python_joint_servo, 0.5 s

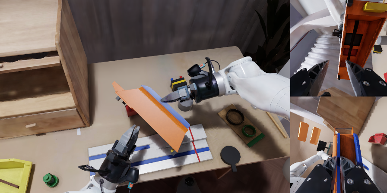R joints -7 -34 -18 -72 105 45 65, 438 -128 233, -5 97 -22, 36 -19 -91, 8. L joints 60 -46 2 -103 38 30 58, 366 -15 208, 70 -59 41, 31 -27 -91, 44. Camera 88 -12 817, 54 -8 -84, -14 -99 0
right.servo_j([-0.122, -0.586, -0.314, -1.254, 1.824, 0.788, 1.139])
right.gripper.move(0.008)
left.servo_j([1.048, -0.801, 0.042, -1.792, 0.672, 0.522, 1.007])
left.gripper.move(0.044)

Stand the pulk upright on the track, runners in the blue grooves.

right.servo_j([-0.077, -0.595, -0.381, -1.252, 1.854, 0.765, 1.154])
right.gripper.move(0.000)
left.servo_j([1.023, -0.825, 0.071, -1.792, 0.743, 0.618, 0.947])
left.gripper.move(0.045)
